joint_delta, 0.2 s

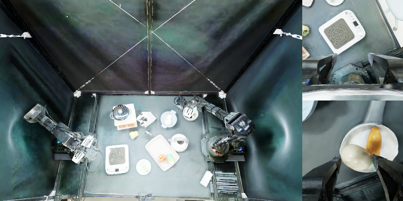R joints -54 -3 36 1 56 -23, 234 -297 67, -1 0 -100, 86 -51 -1, 54. L joints -34 -50 42 3 77 -6, -85 315 225, -17 -33 -93, -89 46 0, 63. Camera -241 -15 1249, 44 0 -90, 1 -100 0

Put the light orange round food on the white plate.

R496510502503493499496
